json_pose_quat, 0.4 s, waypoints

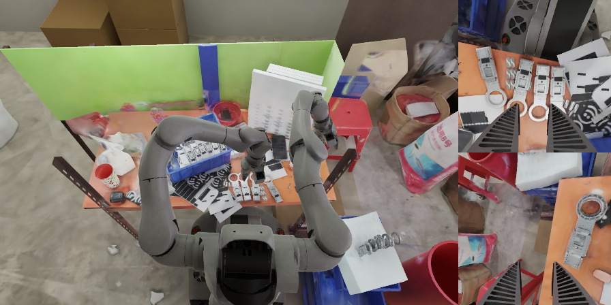R 587 -435 127, -4 -42 -91, -23 89 -40, 53. L 427 -43 109, 9 4 -100, -26 97 1, 49. Camera -171 36 1246, 54 2 -84, 3 -100 0
{"right": {"position": [0.587, -0.435, 0.127], "rotation": [0.045, 0.107, -0.971, 0.210], "gripper": 0.053}, "left": {"position": [0.427, -0.043, 0.109], "rotation": [0.045, -0.130, 0.990, 0.012], "gripper": 0.049}}

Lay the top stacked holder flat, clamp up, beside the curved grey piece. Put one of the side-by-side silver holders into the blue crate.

{"right": {"position": [0.547, -0.393, 0.092], "rotation": [0.002, -0.025, -1.000, 0.008], "gripper": 0.054}, "left": {"position": [0.427, -0.157, 0.070], "rotation": [0.065, -0.214, 0.974, 0.017], "gripper": 0.050}}
